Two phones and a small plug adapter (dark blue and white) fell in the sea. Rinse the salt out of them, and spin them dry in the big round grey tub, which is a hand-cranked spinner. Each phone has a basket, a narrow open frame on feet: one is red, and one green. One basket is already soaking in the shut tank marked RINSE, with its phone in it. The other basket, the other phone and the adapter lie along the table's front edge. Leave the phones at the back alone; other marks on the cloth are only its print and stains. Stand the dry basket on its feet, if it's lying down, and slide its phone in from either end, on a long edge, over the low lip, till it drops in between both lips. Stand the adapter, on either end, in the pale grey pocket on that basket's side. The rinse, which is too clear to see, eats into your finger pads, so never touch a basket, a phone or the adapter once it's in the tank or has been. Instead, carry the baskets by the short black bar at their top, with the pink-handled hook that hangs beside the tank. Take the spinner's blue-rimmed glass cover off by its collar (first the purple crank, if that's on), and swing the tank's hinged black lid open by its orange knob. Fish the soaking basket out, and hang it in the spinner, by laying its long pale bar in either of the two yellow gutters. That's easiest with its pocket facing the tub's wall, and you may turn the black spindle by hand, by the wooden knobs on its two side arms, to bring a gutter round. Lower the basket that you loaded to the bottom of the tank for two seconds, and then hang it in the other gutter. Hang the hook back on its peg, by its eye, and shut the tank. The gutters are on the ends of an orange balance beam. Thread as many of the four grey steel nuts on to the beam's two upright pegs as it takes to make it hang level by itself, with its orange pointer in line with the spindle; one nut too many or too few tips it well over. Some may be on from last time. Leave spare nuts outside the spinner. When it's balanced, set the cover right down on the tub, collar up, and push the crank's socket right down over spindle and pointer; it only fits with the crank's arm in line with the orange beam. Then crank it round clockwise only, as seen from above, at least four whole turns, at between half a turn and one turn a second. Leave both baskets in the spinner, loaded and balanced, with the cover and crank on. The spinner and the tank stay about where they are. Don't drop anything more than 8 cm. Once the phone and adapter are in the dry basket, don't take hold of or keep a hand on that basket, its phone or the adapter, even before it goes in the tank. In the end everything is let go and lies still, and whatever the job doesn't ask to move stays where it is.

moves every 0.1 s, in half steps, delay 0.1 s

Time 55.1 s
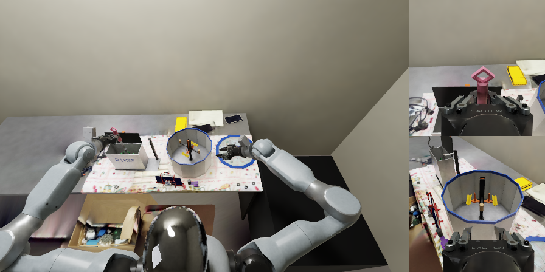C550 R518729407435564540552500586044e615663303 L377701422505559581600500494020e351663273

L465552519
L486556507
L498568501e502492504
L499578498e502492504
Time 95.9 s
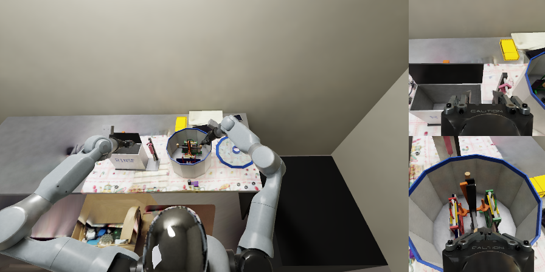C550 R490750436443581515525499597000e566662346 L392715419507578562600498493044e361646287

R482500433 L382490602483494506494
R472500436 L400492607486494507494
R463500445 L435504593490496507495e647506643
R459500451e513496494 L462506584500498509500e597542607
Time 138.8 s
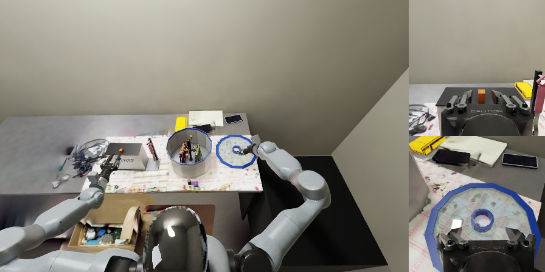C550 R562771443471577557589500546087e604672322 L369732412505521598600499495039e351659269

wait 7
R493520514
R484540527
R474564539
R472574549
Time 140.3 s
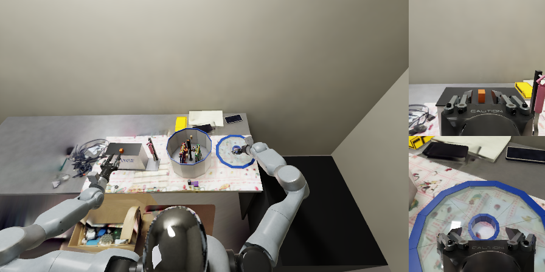C550 R557786454471577557589500546083e592682334 L369732412505521598600499495039e351659269

R498498501500500500460
R500500500500500500460
R500500500500500500460
R497500499500498500460
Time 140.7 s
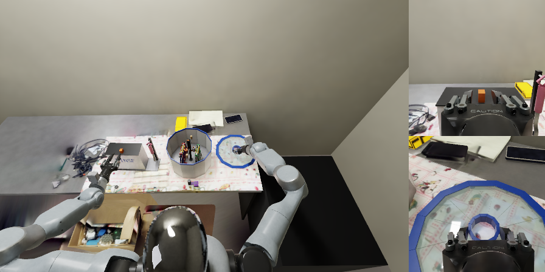C550 R556787454471576557589500545060e591683334 L369732412505521598600499495039e351659269

hold
hold
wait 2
R498482501
R498466501
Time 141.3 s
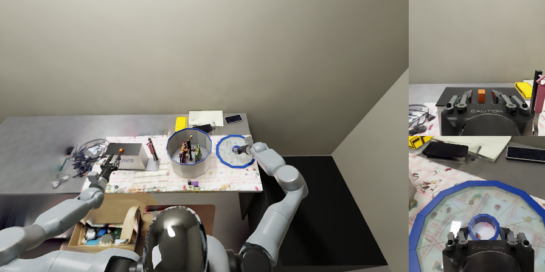C550 R556787454471577557589500546060e592682334 L369732412505521598600499495039e351659269

R499434503
R499408507
R499388512
R495382509
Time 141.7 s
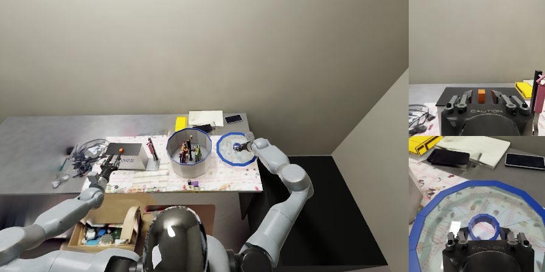C550 R557775453471577556589500546060e594676332 L369732412505521598600499495039e351659269

R494372507
R494366507
R493362508
R493362508
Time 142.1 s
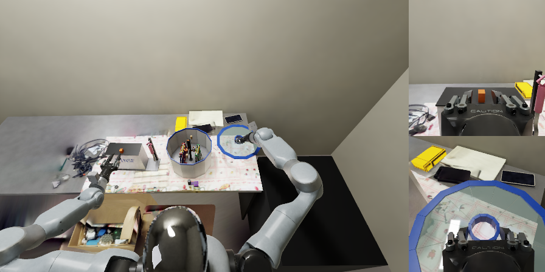C550 R557753453471578556589500546060e597665327 L369732412505521598600499495039e351659269

R478364504e490426485
R462366500e482420486
R432388492
R414410486
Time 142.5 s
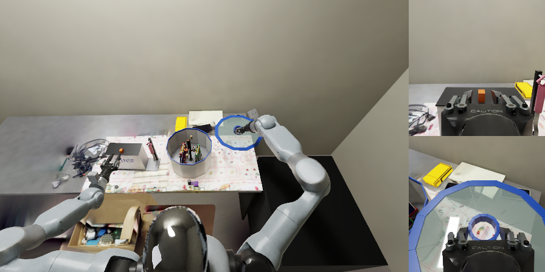C550 R552729453471577557589500545060e595653324 L369732412505521598600499495039e351659269

R390444477
R376462477e461448507
R374480473e451446512
R379486473
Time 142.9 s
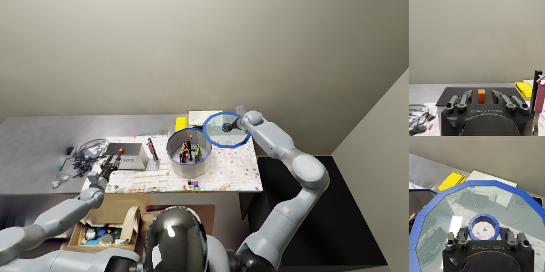C550 R530720448470577557589501545060e590645325 L369732412505521598600499495039e351659269

R383492473
R376492472e438462518
R373494474e428458521
R382500476
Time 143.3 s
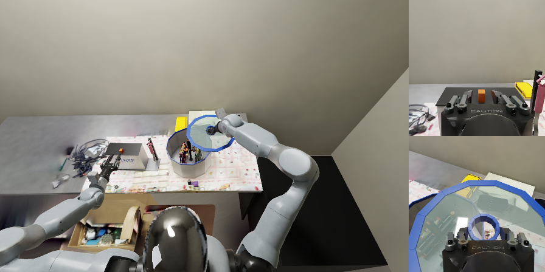C550 R506720443470577556589501546060e579638329 L369732412505521598600499495039e351659269

R388510478
R382516476
R393520475e430492524
R406522480e435498522
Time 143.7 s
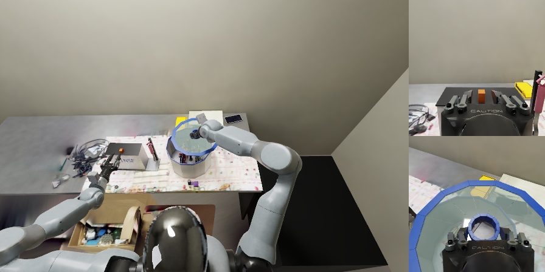C550 R483723438470577557589500546060e566636334 L369732412505521598600499495039e351659269

R449532491
R478544500
R499544503
R500542500
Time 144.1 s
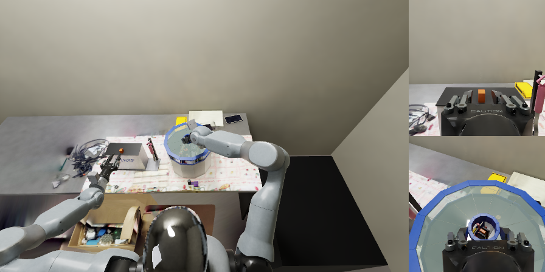C550 R473732436470577557589500546060e559637338 L369732412505521598600499495039e351659269

R499518503
hold
R498492505e505506502
R500492504e505506502
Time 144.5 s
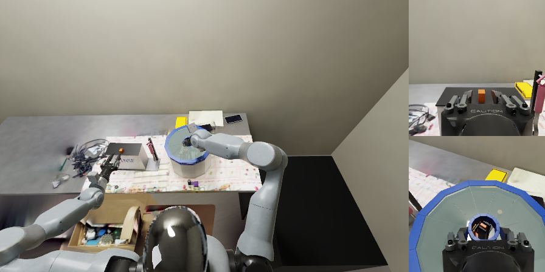C550 R473736435470577556589500546060e558640340 L369732412505521598600499495039e351659269

R500492504
R500490504
R500490504
R500490504
R500490504
R500492504
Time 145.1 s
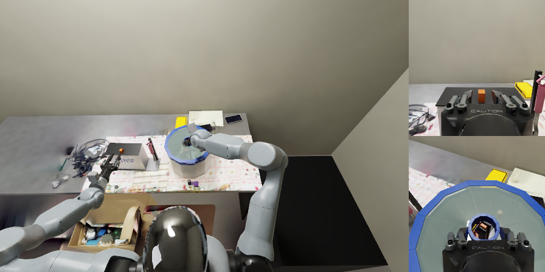C550 R473736435470577557589500546060e559640340 L369732412505521598600499495039e351659269

R499494503
R499496503
hold
hold
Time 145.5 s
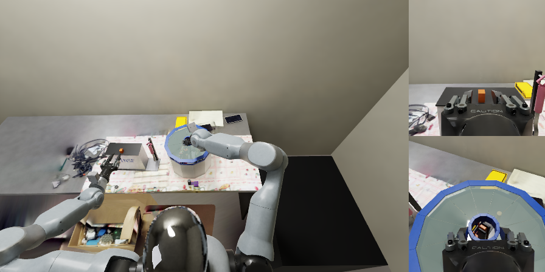C550 R473736436470577557589500546060e559640340 L369732412505521598600499495039e351659269

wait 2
R499510498500502500490
R499520498
R499528494499502498490
R499530494
R500526496
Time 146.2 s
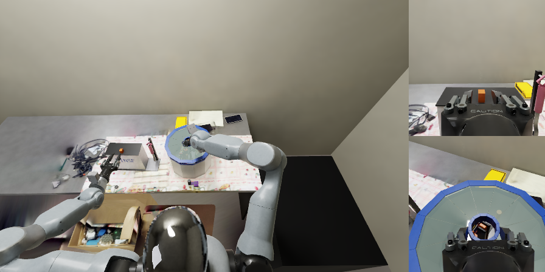C550 R473738436472577558589499545060e558641341 L369732412505521598600499495039e351659269

R501524497e509522509
R502520499e511522508
R500520496
R501512497
